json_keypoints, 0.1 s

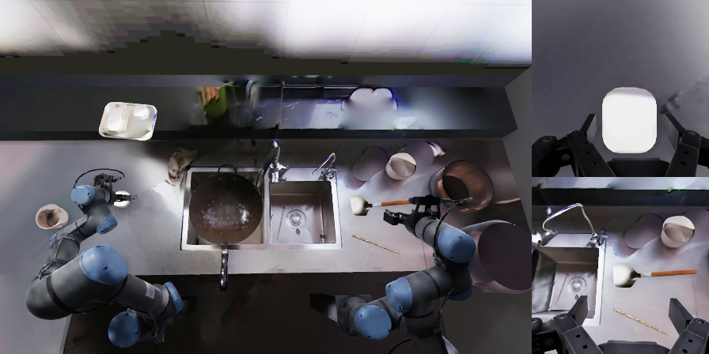R 371 -517 413, 47 0 -88, -2 -100 -1, 88. L 531 612 33, 21 -1 -98, 0 -100 1, 77. Camera 169 -23 1413, 32 -4 -95, -2 -100 3
{"right": {"points": [315.0, -516.6, 519.1, 372.3, -463.2, 413.4, 370.6, -570.7, 412.9]}, "left": {"points": [506.0, 613.2, 150.5, 531.2, 564.0, 33.5, 530.8, 660.7, 32.8]}}

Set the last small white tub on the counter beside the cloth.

{"left": {"points": [545.5, 601.3, 191.2, 572.9, 552.6, 74.5, 574.1, 649.2, 74.5]}}
